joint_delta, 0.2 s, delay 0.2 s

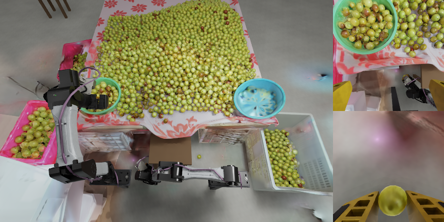R joints 86 194 119 17 30 32, 120 192 23, 53 42 -74, 68 -73 7, 32. L joints 12 78 98 -84 7 10, 278 348 683, 46 -2 -89, -1 -100 2, 94. Camera -137 6 1364, 48 1 -88, 2 -100 -1

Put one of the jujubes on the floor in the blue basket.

R617215215283611593496
